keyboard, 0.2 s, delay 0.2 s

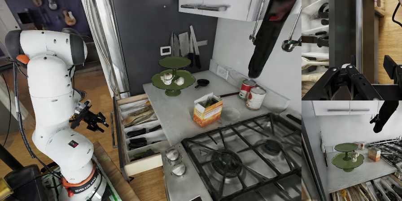R -369 671 673, 68 71 -17, -73 66 -19, 50. Camera 613, -6 58 81, 99 10 0

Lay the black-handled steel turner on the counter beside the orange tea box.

> d1
